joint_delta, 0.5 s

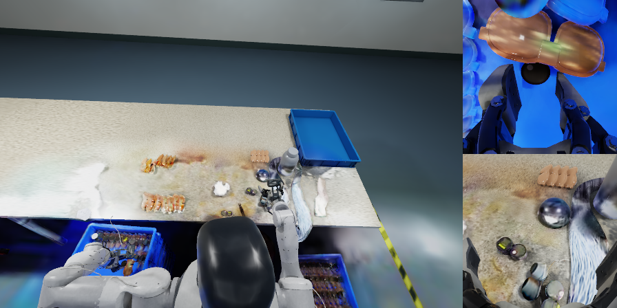R joints -81 -71 89 -118 -71 1 53, 556 -234 386, 95 16 -27, 17 -99 0, 126. L joints 48 0 12 -77 81 -33 21, 170 592 103, 6 -20 -98, -95 -30 0, 39. Camera -54 5 1363, 65 -1 -76, 2 -100 3

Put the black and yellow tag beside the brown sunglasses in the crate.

L449639430402464368463499
